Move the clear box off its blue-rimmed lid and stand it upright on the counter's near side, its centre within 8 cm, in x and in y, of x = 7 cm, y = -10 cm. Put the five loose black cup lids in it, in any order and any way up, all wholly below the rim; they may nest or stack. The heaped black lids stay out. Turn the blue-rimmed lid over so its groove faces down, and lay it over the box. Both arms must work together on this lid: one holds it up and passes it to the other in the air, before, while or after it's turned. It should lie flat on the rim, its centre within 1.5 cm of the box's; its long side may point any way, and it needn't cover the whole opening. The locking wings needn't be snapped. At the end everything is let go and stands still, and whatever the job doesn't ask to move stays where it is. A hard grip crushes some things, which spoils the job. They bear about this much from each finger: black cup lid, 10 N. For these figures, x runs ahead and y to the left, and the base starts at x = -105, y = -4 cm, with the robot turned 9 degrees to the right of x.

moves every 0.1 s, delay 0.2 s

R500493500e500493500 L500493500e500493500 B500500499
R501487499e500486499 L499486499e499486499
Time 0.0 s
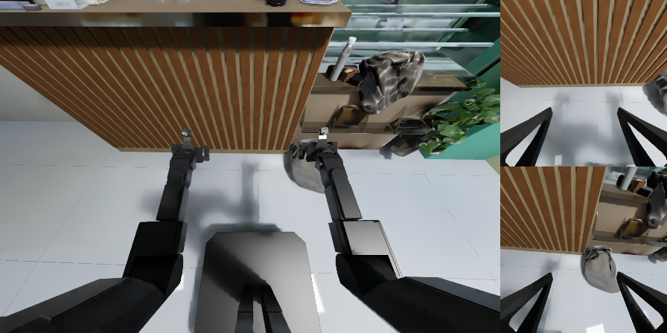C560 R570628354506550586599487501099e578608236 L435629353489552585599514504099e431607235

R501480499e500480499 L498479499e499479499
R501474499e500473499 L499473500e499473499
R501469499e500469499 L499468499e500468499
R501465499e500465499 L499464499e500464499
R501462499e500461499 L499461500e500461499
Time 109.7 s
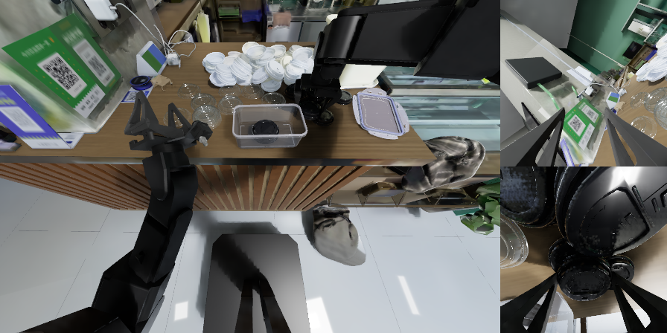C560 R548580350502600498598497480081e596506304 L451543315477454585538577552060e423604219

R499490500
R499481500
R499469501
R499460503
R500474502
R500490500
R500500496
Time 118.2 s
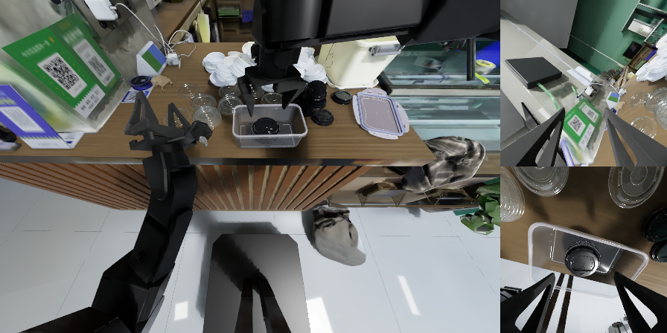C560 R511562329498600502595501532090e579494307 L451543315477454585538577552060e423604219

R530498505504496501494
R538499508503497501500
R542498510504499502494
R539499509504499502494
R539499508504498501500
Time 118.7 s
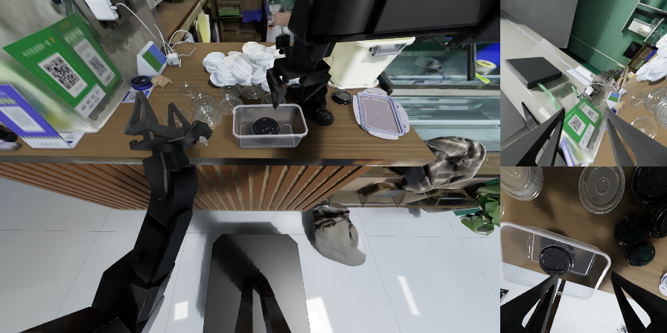C560 R526561335495600508593501536081e594493302 L451543315477454585538577552060e423604219

R526499504
R526498504502499501494
R530498507503497502494
R542498512504500502500
R531498508503502501500
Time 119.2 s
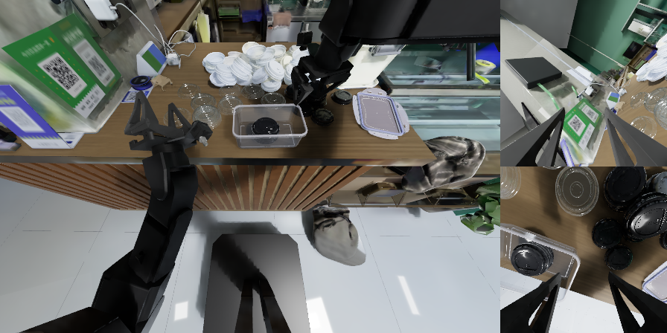C560 R539562339493599513591501541072e606494295 L451543315477454585538577552060e423604219

R528498509503502501494
R531498511504499502494
R543499514504501502500
R534499510502503501500
R530500509502502502494
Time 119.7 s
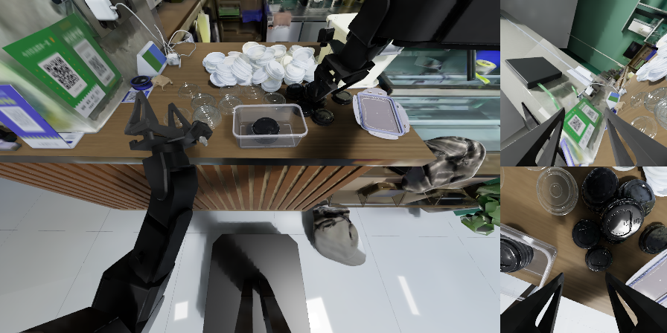C560 R553562343490598519589501546064e616496287 L451543315477454585538577552060e423604219

R531500510503499502494
R545500514504502502500
R534501509502503502500
R531504508502502501492
R531505511503499502492
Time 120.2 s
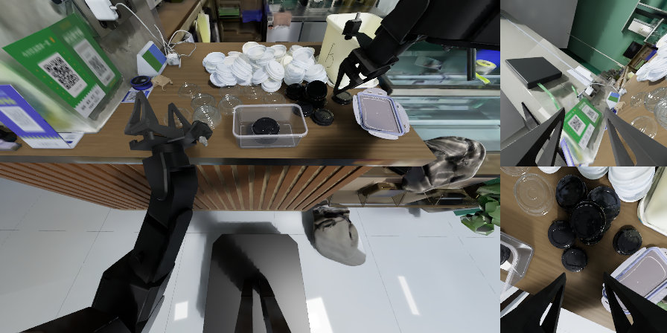C560 R567561349487596525588500547058e623497280 L451543315477454585538577552060e423604219

R543505514503501502500
R536504509501504501500
R526509514501504501500
R517514519
R521517521500502500500
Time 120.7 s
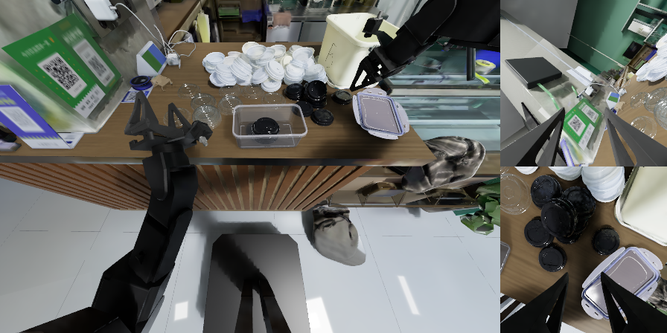C560 R579562355484594530587500550050e627500276 L451543315477454585538577552060e423604219

R512510515e497510507
R505509512e496509508
R499508512
R498506513
R498505511
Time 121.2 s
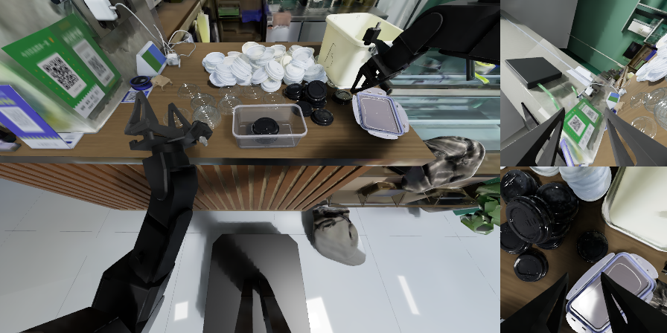C560 R586569362484594530587499549050e626504279 L451543315477454585538577552060e423604219

R500506508
R500505507
R500504507
R499504507
R499505506
